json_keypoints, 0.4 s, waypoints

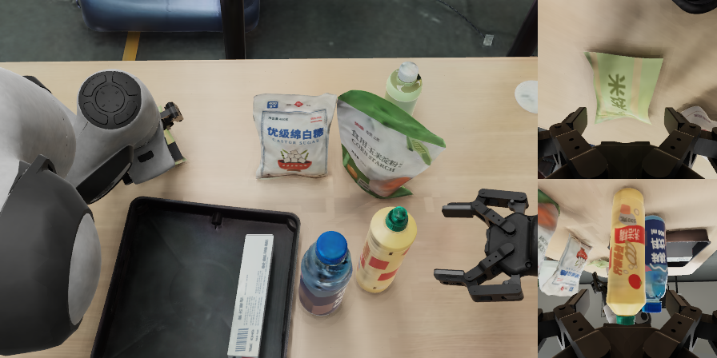R 401 -227 183, 23 86 -45, -97 25 0, 85. L 645 214 63, 43 10 -90, -44 89 -11, 84. Camera 104 2 905, 48 0 -88, 0 -100 0
{"right": {"points": [373.9, -331.0, 237.2, 451.5, -240.5, 183.0, 350.3, -214.1, 183.1]}, "left": {"points": [593.4, 201.7, 170.9, 622.0, 260.6, 57.6, 667.8, 167.5, 68.8]}}

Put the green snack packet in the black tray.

{"right": {"points": [373.8, -331.0, 237.2, 451.7, -240.6, 183.0, 350.1, -214.1, 183.1]}, "left": {"points": [603.7, 211.5, 158.8, 636.8, 267.5, 45.2, 682.8, 175.0, 61.1]}}
